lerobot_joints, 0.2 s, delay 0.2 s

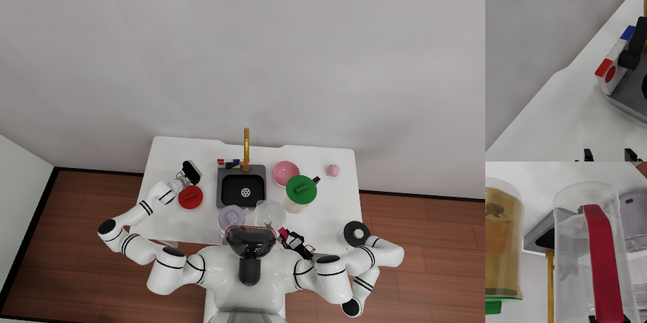R joints 22 76 -65 127 -106 -105 110, 147 -145 279, 72 59 -35, -63 78 1, 26. L joints -23 -67 -56 -102 134 -45 2, 440 277 168, 58 -14 -81, -68 -63 -38, 40. Camera -23 16 1345, 42 2 -91, 5 -100 0
{"right_j1.pos": 22.5, "right_j2.pos": 75.9, "right_j3.pos": -64.7, "right_j4.pos": 127.0, "right_j5.pos": -105.5, "right_j6.pos": -105.4, "right_j7.pos": 110.3, "right_grip.pos": 42, "left_j1.pos": -22.9, "left_j2.pos": -67.2, "left_j3.pos": -55.7, "left_j4.pos": -101.9, "left_j5.pos": 134.3, "left_j6.pos": -45.1, "left_j7.pos": 2.0, "left_grip.pos": 64}

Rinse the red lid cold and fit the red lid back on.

{"right_j1.pos": 19.5, "right_j2.pos": 84.6, "right_j3.pos": -56.2, "right_j4.pos": 106.9, "right_j5.pos": -95.8, "right_j6.pos": -106.0, "right_j7.pos": 123.6, "right_grip.pos": 0, "left_j1.pos": -27.0, "left_j2.pos": -61.9, "left_j3.pos": -50.3, "left_j4.pos": -91.0, "left_j5.pos": 109.2, "left_j6.pos": -44.6, "left_j7.pos": 22.2, "left_grip.pos": 65}
